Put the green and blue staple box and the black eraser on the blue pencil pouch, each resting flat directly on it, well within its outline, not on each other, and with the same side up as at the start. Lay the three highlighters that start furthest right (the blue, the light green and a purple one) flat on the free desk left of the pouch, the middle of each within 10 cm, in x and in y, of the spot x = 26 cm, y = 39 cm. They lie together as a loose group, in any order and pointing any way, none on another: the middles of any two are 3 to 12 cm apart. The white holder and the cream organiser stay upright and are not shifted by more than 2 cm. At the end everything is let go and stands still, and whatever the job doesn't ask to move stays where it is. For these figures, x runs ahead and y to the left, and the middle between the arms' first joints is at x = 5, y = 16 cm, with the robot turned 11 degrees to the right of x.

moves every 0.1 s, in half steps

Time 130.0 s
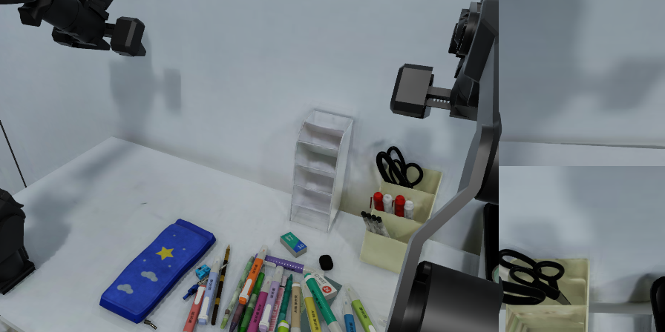C534 R576563375533563570590500457087 L441562447535564568589499455087

R492506503498500502500
R468526514493496509500
R437552525486494518500
R406572527479492524500
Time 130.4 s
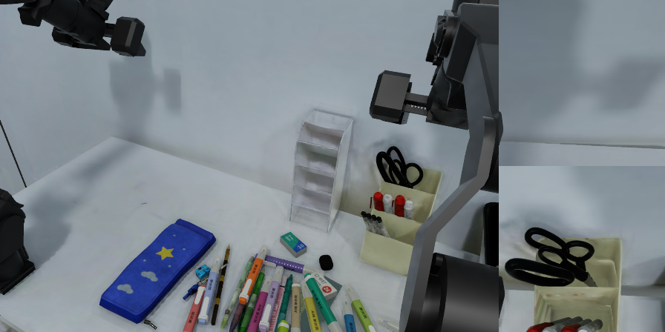C534 R567569379526570567591505460086 L441562447535564568589499455086

R383586522473492523500
R368594513467490520500
R364594496464490516500
R370586479465492510500
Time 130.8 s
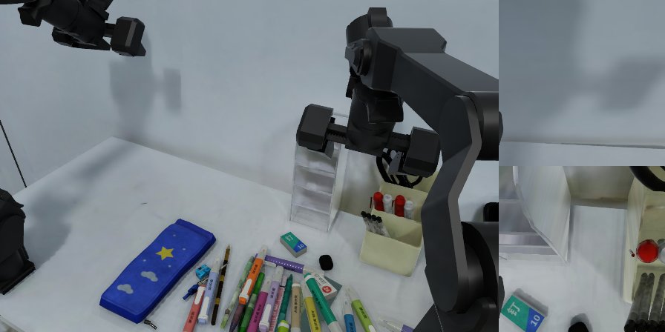C534 R541587380512586550593508464086 L441562447535564568589499455086

R381576468468494502500
R405562465474494497500
R431546468480496496500
R460528479488498497500
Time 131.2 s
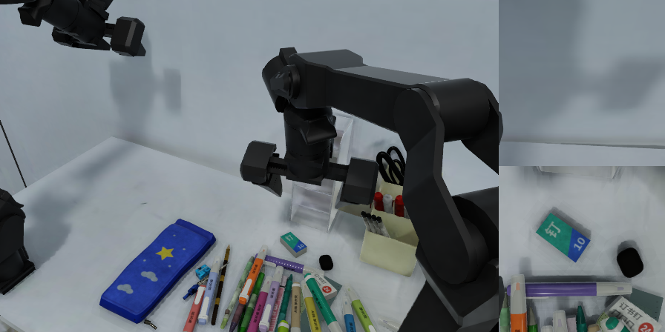C534 R524598373512593535594501466086 L441562447535564568589499455086

R485512490
hold
hold
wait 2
R498504504500502500500
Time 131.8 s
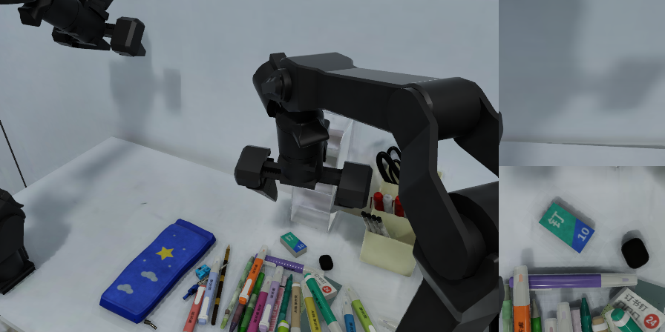C534 R523599373513593534594500466086 L441563447535564568589499455086

R495516507500512502500
R490532515498526502500
R488548519496536502500
R485554522498542502500
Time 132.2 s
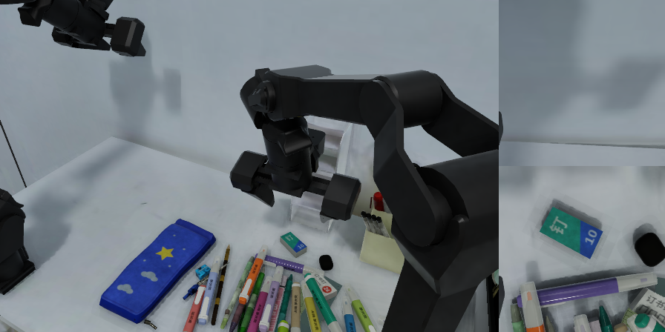C534 R521606375518594529586499450086 L441563447535564568589499455086

R484560520500544500500
R482560518502544498500
R486554514504540496500
R491542511504532498500
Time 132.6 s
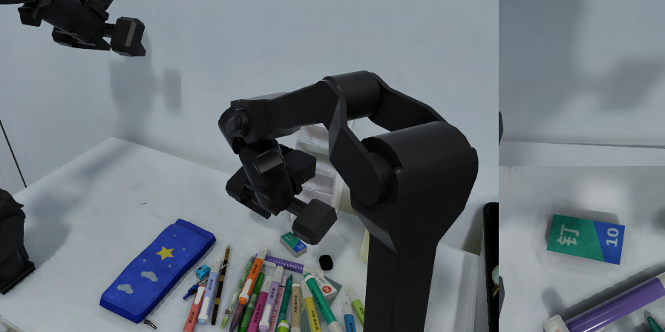C534 R518618379528593524569499427086 L441563447535564568589499455086

R493526507502520498500
R498512502500508500500
hold
hold
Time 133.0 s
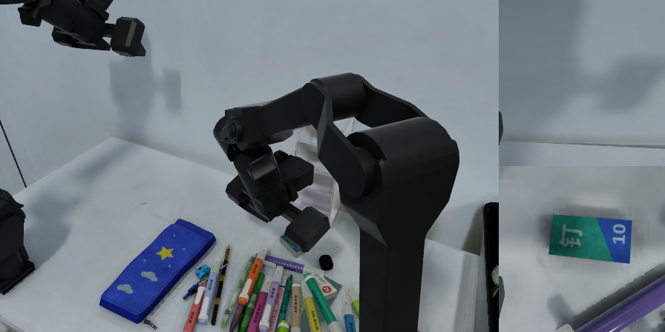C534 R517620379530593523564499423086 L441563447535564568589499455086

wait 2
R502510504502500500477
R507522507500500500477
R509528509500500500490
R507524505500500500510
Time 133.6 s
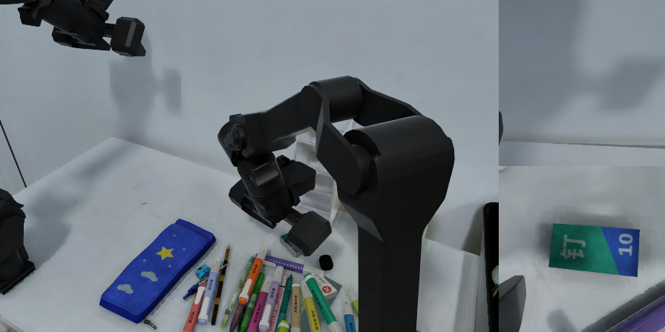C534 R519624380529593524564499423064 L441563447535564568589499455086

R505522505
R509526507
R509528507
R507528505
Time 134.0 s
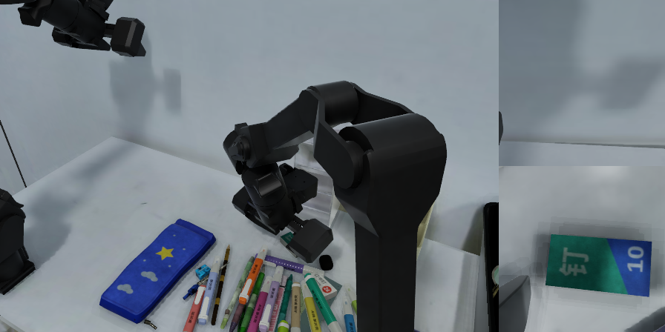C534 R520629382529593524564500423062 L441563447535564568589499455086

R506520503
R504512502
R504506502500500500478
R502502500500500500478
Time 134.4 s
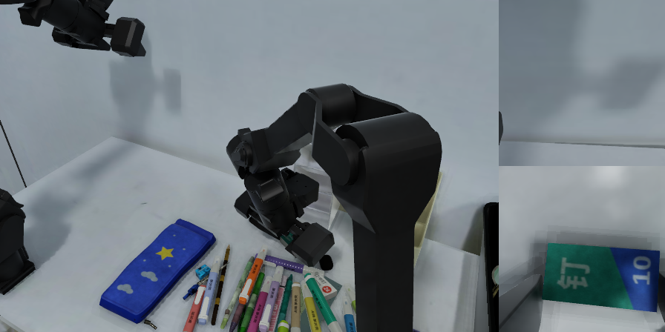C534 R521631382529593524564500423048 L441563447535564568589499455086

R500502498498500500490
R500502500498500500495
R498500500500500500495
R500502498500500500495
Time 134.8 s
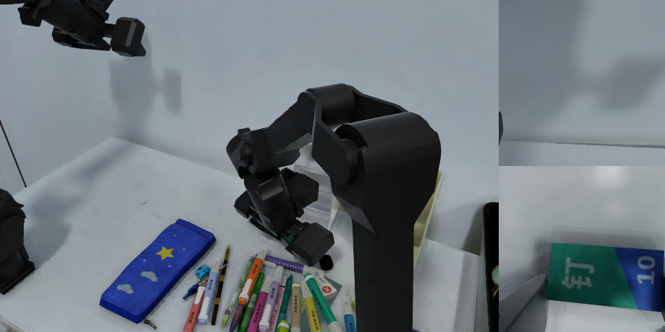C534 R521631382529593524564499423045 L441563447535564568589499455086

R496490496500500500505
R493478493
R491472493
R493472493
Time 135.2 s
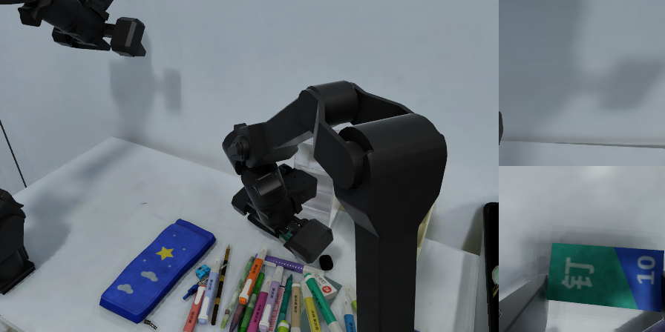C534 R520628381529593523565499424045 L441563447535564568589499455086

R491470495
R491470495
R491470495
R491470495
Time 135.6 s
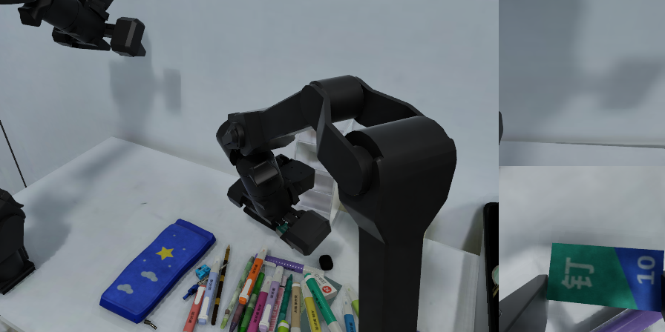C534 R518622379529593523565499424045 L441563447535564568589499455086

R495480495
R498492500
hold
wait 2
R490500503500494500500
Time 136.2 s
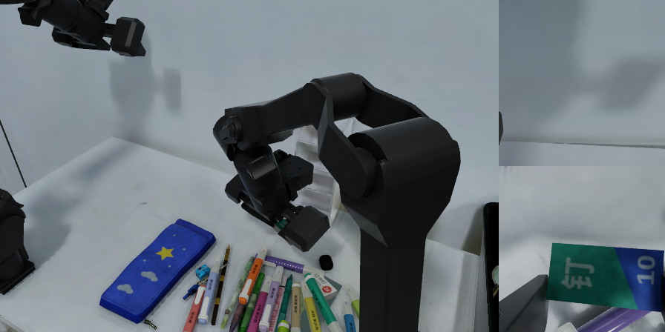C534 R517620379529593524565499424045 L441563447535564568589499455086

R463500506498478500500
R424498509498456502500
R392496509498436502500
R369496503500422502500
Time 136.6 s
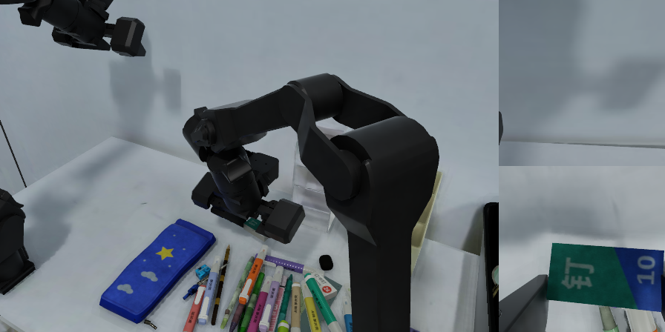C534 R501620380519593530586499449045 L441563447535564568589499455086

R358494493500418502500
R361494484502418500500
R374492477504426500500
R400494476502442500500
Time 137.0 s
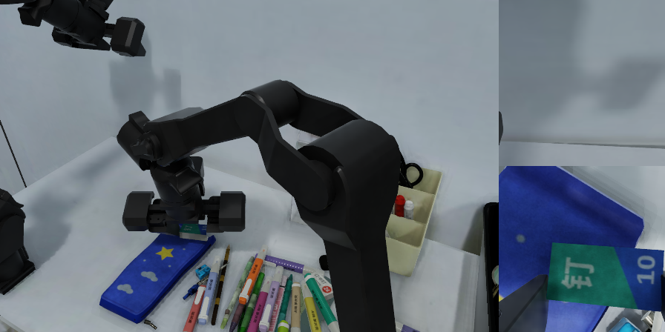C534 R475619376500593536600499501045 L441563447535564568589499455086

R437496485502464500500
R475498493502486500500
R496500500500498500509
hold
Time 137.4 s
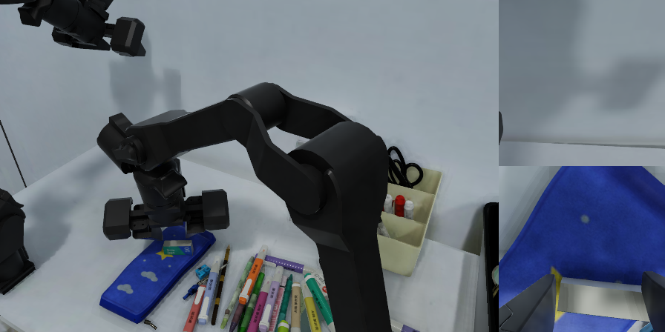C534 R470619375496593536599500511039 L441563447535564568589499455086

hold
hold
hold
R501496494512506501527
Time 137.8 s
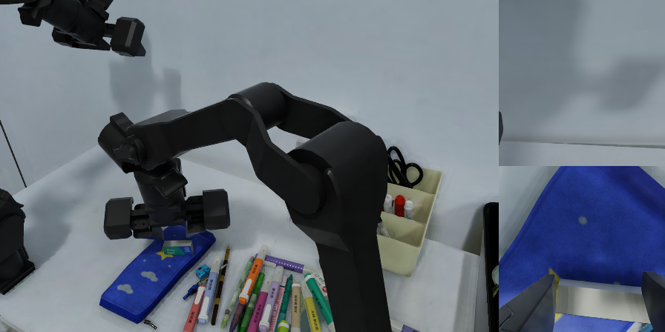C534 R470619375496593537599500511046 L441563447535564568589499455086

R504490486522514501527
R506494485528518501514
R508498487528518501500
R507512495516510502500
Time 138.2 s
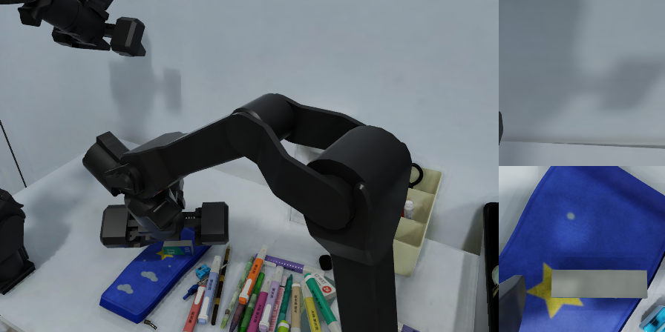C534 R471618372501585553600499500067 L441563447535564568589499455086

R502522498506504501500
R502524502
R502524500
R500520502
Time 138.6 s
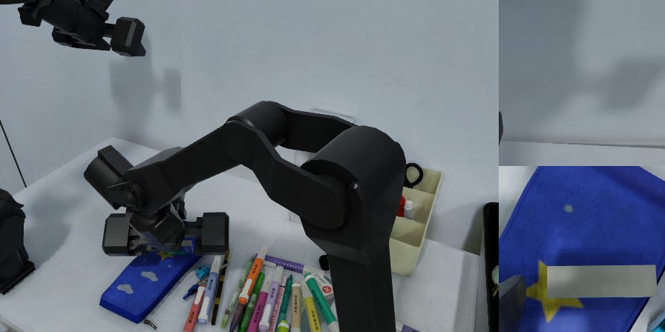C534 R471622372501584554600500499067 L441563447535564568589499455086

R500512502
R502508500
R502510500
R502508500500500498471
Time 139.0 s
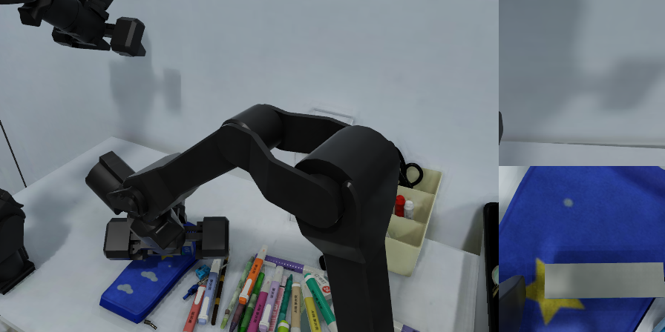C534 R471624372501584554600500499059 L441563447535564568589499455086

R502504500500500498471
R502500502500500500485
R502500502500500500494
R502502500498500500494
R500500500500500500494
R500486500500500500504
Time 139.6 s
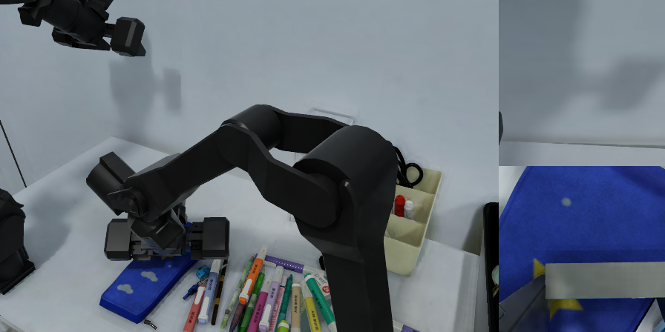C534 R471624373501584554600499499044 L441563447535564568589499455086

R500476498
R498468502
R500470502
R500478500
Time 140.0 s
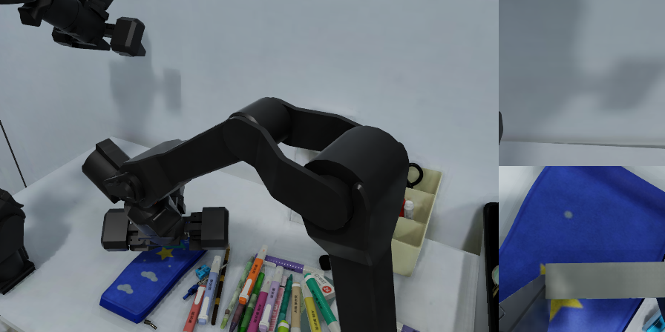C534 R471619373501584554600499499044 L441563447535564568589499455086

R500490500
hold
hold
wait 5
R500498500501540526500
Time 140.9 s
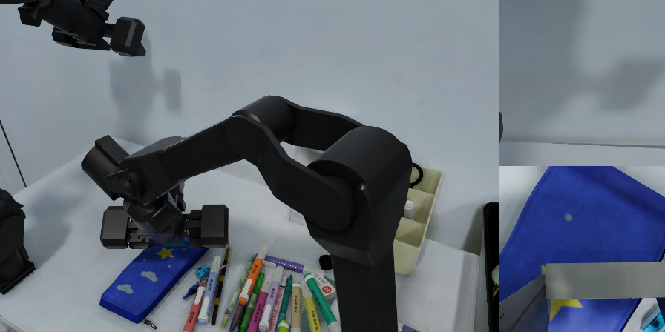C534 R471618373501584554600501496044 L441563447535564568589499455086

R500498502500578550500
R500500500500600564500
R500500500500598564500
R500502498500598564500
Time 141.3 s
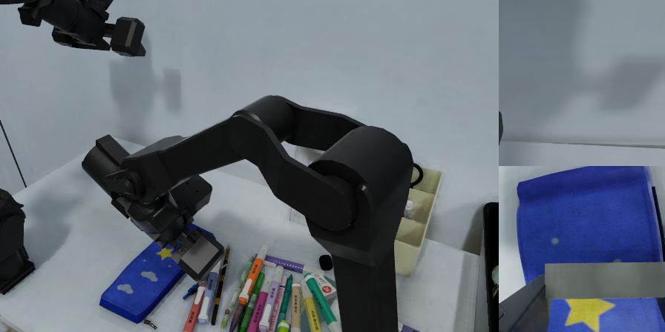C534 R471618373502584554568539438044 L441563447535564568589499455086

R500502500500598564500
R500500498498598564500
R502500500499598562500
R500498500500598564500
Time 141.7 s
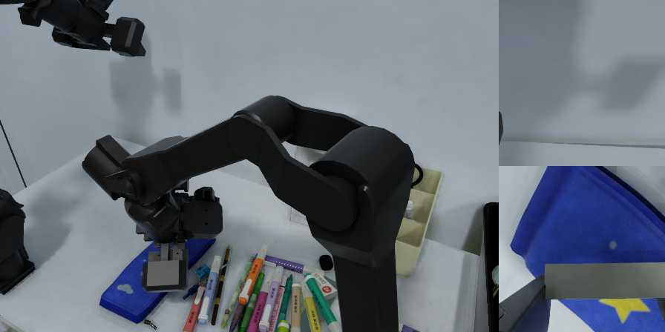C534 R471618373503584554493554416044 L441563447535564568589499455086

R500500500500598564500
R498506502496556552500
R495508505493514539500
R495510505494492534500
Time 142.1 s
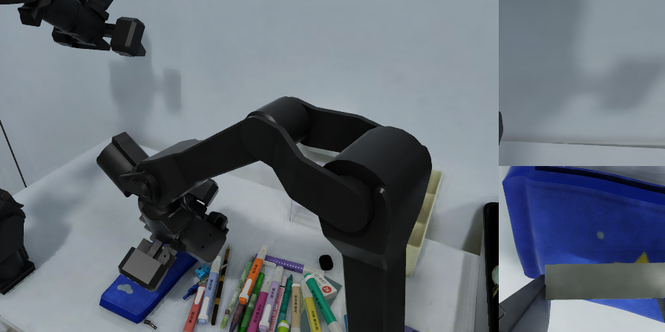C534 R471619374491585551450541424044 L441563447535564568589499455086

R493510505494494536500
R493508505496494536500
R493508505496492536500
R493508505494492536500
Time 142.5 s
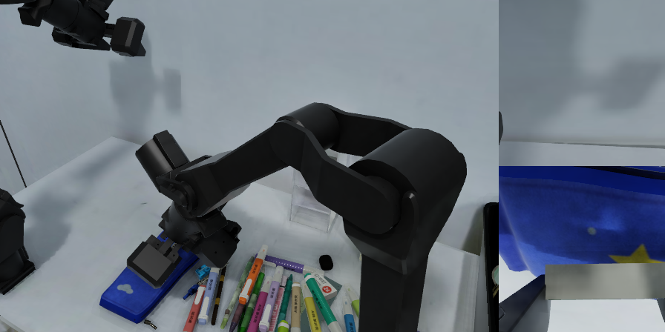C534 R470621375469582548444525421044 L441563447535564568589499455086

R495508507494492536500
R493506505494492536500
R493508505496492536500
R493508505496494536500
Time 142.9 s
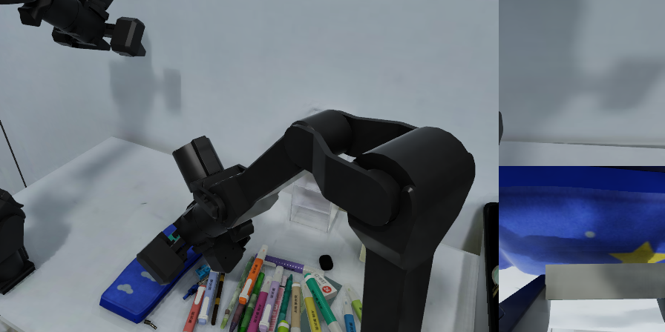C534 R469622377447573543444508417044 L441563447535564568589499455086

R494508503494492536500
R496512502495494522500
R498516500497498508500
R500512500500500500517
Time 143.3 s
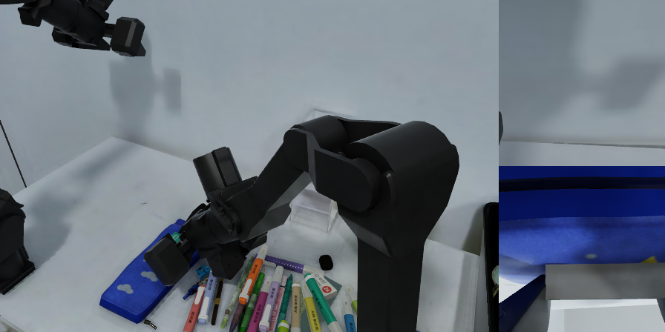C534 R468624378436566540446498416046 L441563447535564568589499455086

R500506498500500500517
R502502498500500500511
hold
hold
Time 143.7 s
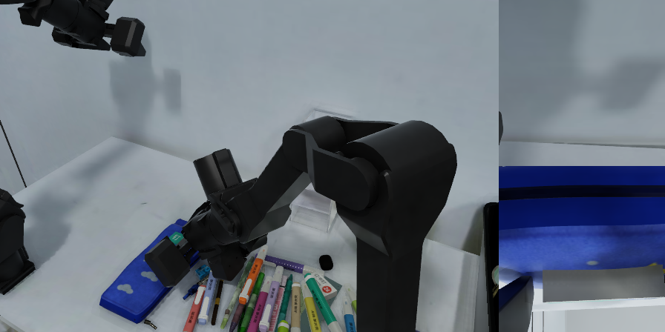C534 R469625378437566540446499416059 L441563447535564568589499455086

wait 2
R500490500
R500478498
R500468500
R498468500
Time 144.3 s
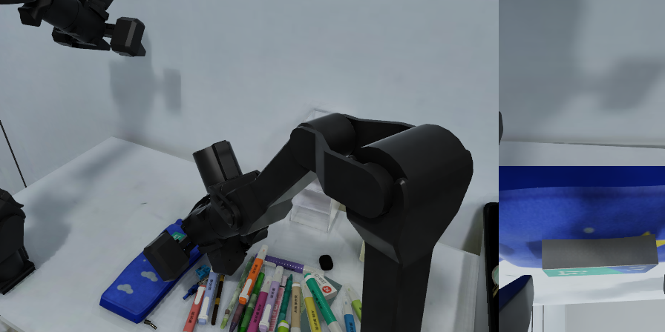C534 R469621377437566540446498416059 L441563447535564568589499455086

R498466502
R500470500
R500470500
R500470500
